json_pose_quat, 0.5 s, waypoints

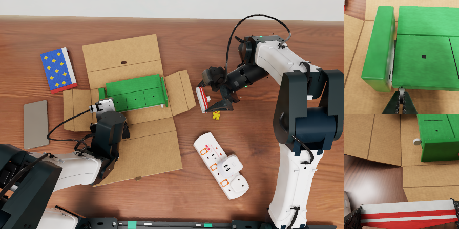R 380 -89 89, -20 78 -60, 97 26 1, 83. L 329 200 44, 79 16 -59, 21 -98 1, 5. Camera 43 1 750, 39 1 -92, 2 -100 -1
{"right": {"position": [0.380, -0.089, 0.089], "rotation": [0.354, -0.542, -0.711, -0.275], "gripper": 0.083}, "left": {"position": [0.329, 0.200, 0.044], "rotation": [0.043, -0.887, -0.096, -0.449], "gripper": 0.005}}

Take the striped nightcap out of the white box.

{"right": {"gripper": 0.068}, "left": {"position": [0.326, 0.202, 0.041], "rotation": [0.045, -0.888, -0.102, -0.446], "gripper": 0.000}}
